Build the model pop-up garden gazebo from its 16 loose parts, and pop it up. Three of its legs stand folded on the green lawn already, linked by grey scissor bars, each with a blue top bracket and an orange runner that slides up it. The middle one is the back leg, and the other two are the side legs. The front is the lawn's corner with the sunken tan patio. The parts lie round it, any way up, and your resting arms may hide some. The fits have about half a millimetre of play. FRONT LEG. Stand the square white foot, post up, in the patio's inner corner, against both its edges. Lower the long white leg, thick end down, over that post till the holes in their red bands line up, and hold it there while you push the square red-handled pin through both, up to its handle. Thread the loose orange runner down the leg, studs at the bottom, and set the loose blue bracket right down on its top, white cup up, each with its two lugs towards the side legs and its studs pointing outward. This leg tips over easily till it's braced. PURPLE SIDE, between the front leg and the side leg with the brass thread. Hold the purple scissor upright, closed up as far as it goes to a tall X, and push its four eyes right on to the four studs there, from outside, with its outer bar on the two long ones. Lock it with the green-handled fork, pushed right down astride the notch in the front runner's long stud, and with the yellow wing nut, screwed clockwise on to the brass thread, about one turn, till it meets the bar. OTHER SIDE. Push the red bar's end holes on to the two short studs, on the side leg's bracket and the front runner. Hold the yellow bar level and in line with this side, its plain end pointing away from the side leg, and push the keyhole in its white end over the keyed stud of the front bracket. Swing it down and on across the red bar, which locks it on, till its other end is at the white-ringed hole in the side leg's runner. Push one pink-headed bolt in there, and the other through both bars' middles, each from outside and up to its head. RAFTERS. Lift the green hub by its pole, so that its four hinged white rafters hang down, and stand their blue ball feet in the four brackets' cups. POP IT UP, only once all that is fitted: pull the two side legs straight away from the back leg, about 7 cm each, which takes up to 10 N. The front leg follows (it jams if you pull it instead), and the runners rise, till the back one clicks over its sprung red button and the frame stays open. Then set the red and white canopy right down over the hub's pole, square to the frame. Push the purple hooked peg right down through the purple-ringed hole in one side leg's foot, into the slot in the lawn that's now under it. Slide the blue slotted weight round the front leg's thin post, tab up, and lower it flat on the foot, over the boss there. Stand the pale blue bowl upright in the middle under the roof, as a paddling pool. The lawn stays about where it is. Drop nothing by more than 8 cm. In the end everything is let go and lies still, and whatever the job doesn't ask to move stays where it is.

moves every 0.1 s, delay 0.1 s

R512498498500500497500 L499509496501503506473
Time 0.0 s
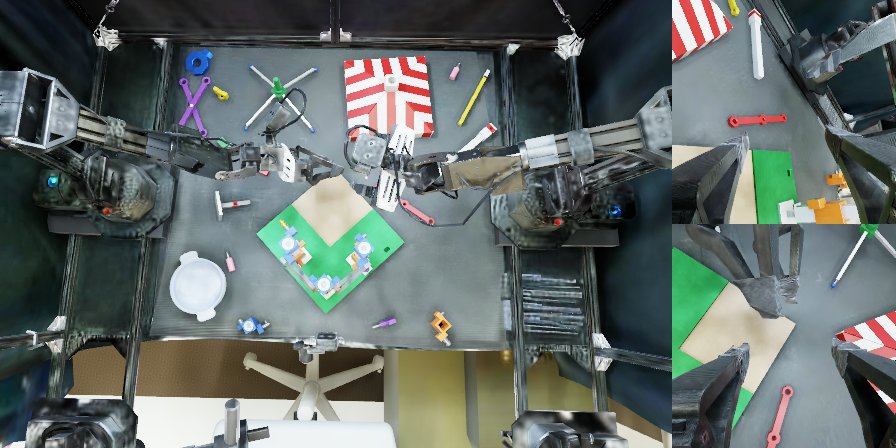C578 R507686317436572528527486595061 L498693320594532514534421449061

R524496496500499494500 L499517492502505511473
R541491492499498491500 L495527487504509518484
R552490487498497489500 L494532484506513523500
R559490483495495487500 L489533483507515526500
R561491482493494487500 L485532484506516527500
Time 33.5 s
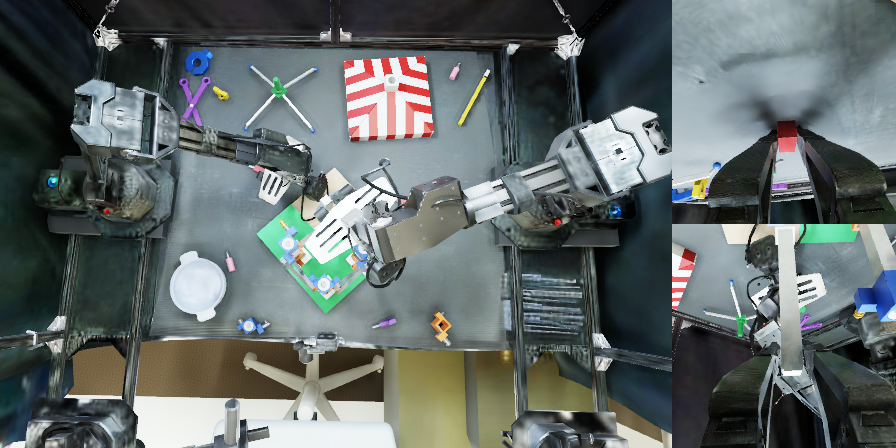C578 R494663292468587537425500434016 L453730329455588518461499408013

L500500501501500500488
L500500501500500500488
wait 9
L500492500
L500484500
L503474497500491500490
L507465495501482499490
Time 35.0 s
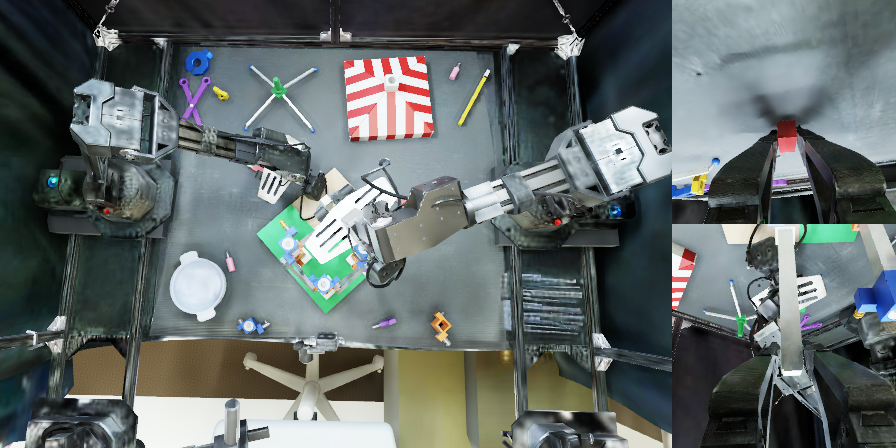C578 R494663292468587537425500434016 L452728329453587518463499407013

L513471492501473497490
L516481491501469497490
L517489491500467497490
L516495490500466498490
L516497489500466499490
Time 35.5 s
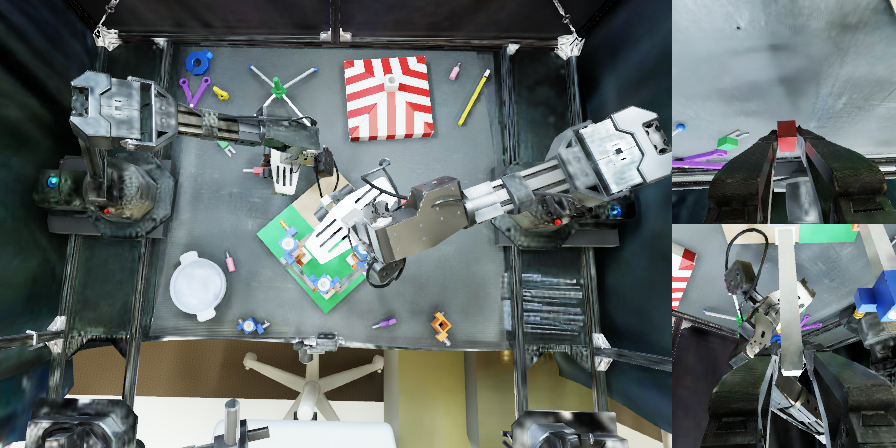C578 R494663292468587537425500434016 L455721326451587498505501400013

L517496489500466499490
L517496490500466498490
L517496490500466498490
L518496490500466498490
L519496490500466498490
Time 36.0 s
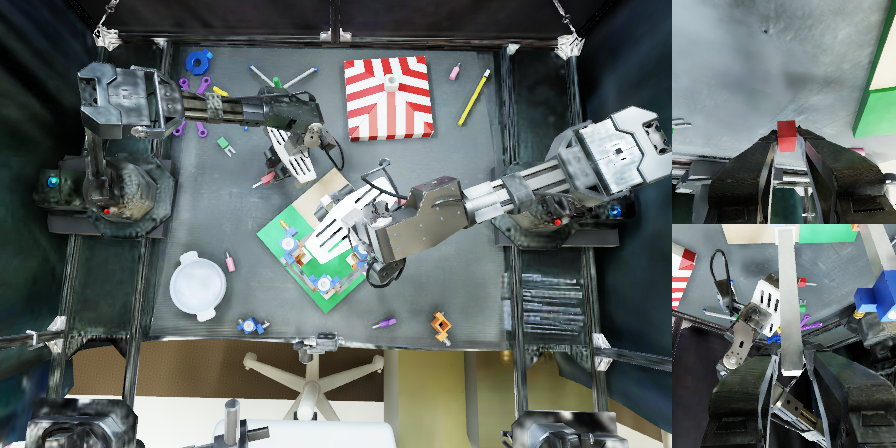C578 R494663292468587537425500434016 L459721322458587473556502417013

L518496490500466498490
L516495490500466497490
L516493490501466497490
L517492490501466497490
L517491490501466497490
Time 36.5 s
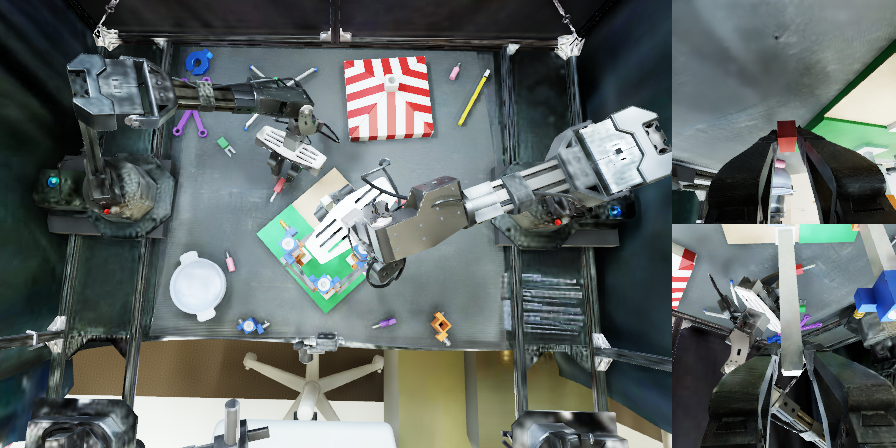C578 R494663292468587537425500434016 L465722318477587456591503458013

L516492490501466497490
L516492491501466497490
L516492491501466497490
L517493492501466497490
L517492491501466497490
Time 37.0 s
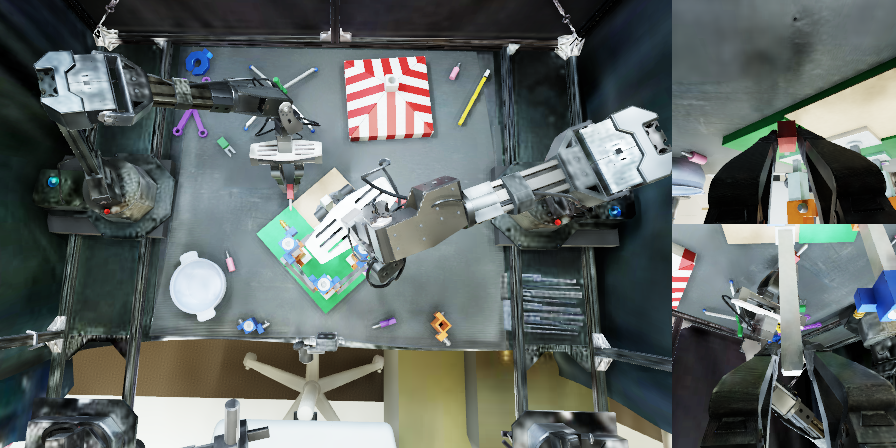C578 R494663292468587537425500434016 L470721313503588452599502511013

L516494490501466498490
L517493489501467498490
L519493483501472497490
L522493480500476497490
L519495480500485498490
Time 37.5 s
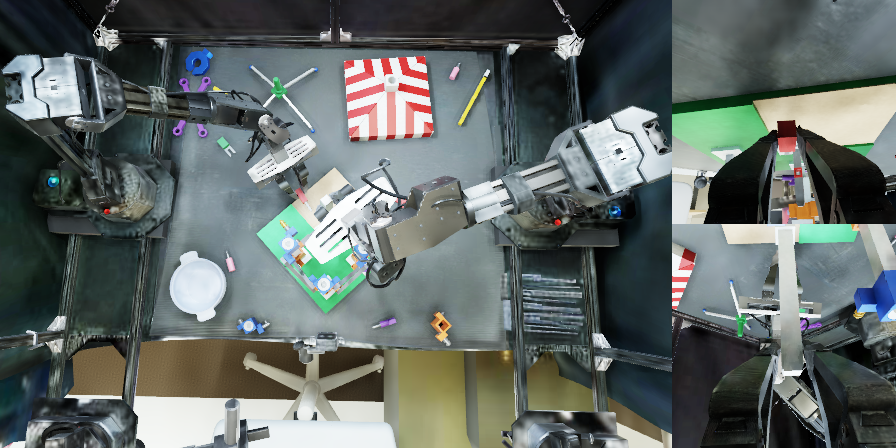C578 R494663292468587537425500434016 L477720310526588461581502559013

L516494482500493498490
L510494489500498498490
L506495493
L505495497
L505495497
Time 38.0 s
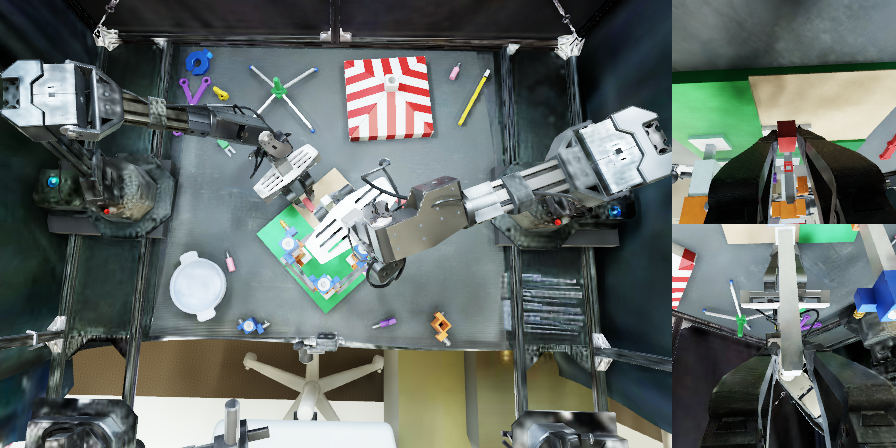C578 R494663292468587537425500434016 L481720305530588464575501567013

L505495496
L505495496
L505495496
L504495498
L502496500
L501498501
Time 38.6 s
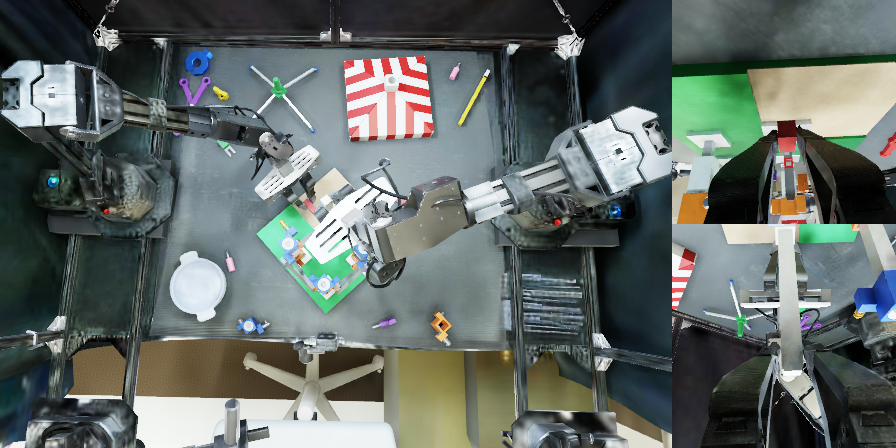C578 R494663292468587537425500434016 L481720304531588464575501566013

L501498500
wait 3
R501502500
R502504498
R502506498499499500490
R501506497
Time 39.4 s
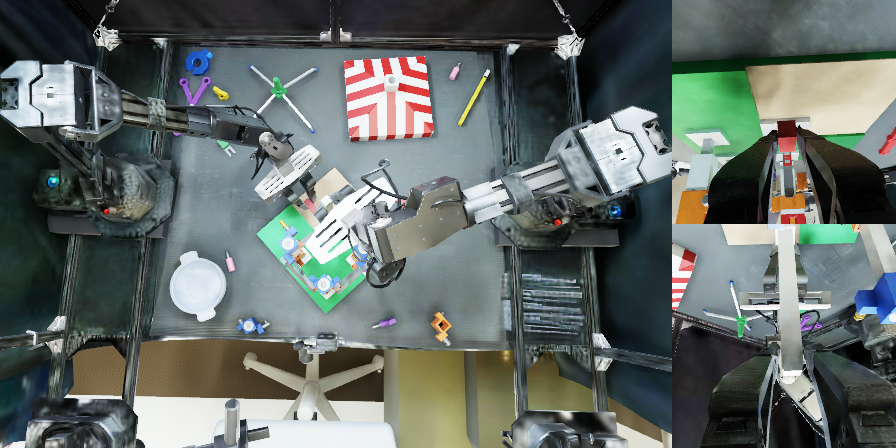C578 R494664292468587537425500434016 L482719304532588464575500567013

R502503497
R502499499
R502498499
R502498499
R501497499
R502497499
R501497500
R501497500
R501497500
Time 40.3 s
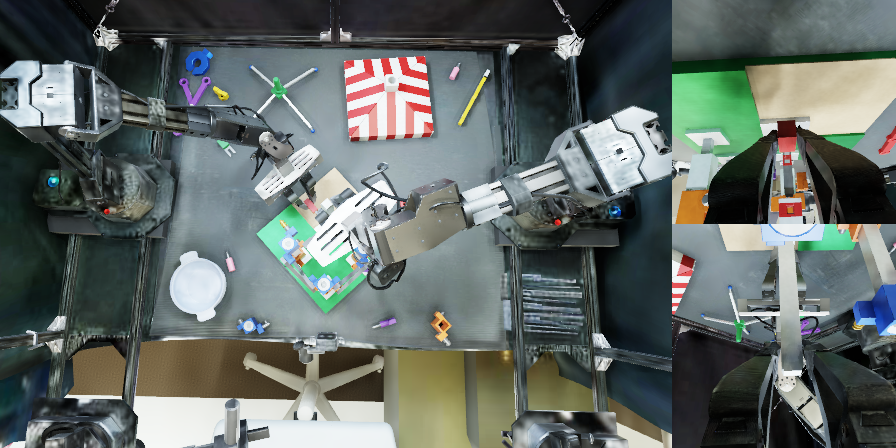C578 R494666291468588536425500434016 L482719304532588464575500567013

hold
hold
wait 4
R500503501
R500504500
R499507501
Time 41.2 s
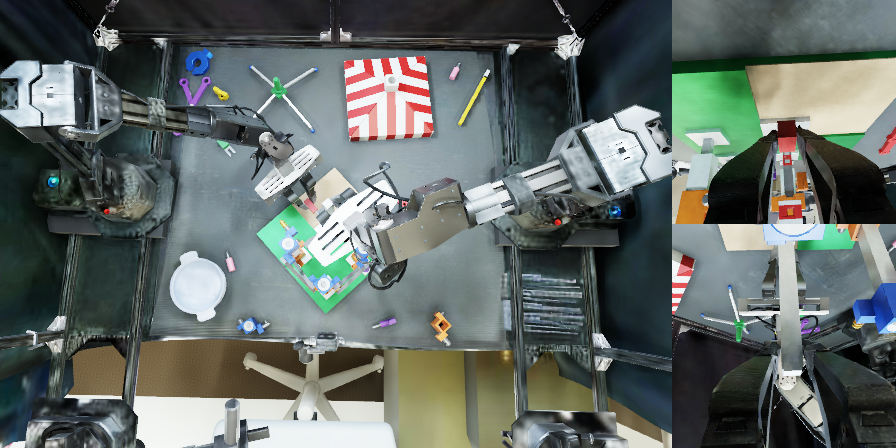C578 R495666291468588536425500434016 L482719304532588464575500567013

R499507501
R499508501
R500509501
R500508501
R500508501
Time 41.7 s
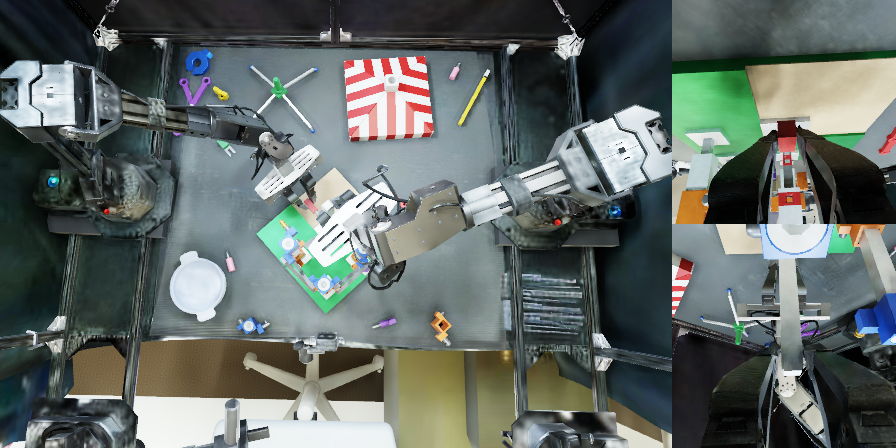C578 R495669291468588536425500434016 L482719304532588464575500567013

R500508500
R500506501
R499507501
R499509500
R500508500
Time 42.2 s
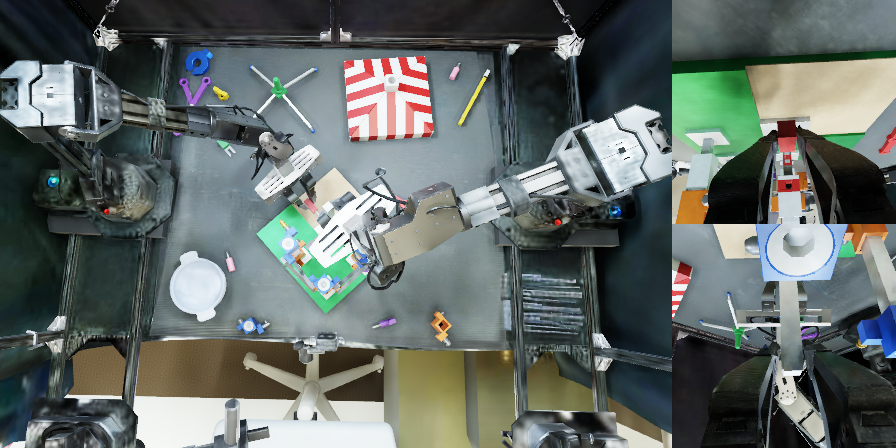C578 R495672291468587536425500433016 L482719304532588464575500567013

R499507501
R499509501
R500508500
R499508500
R499509500
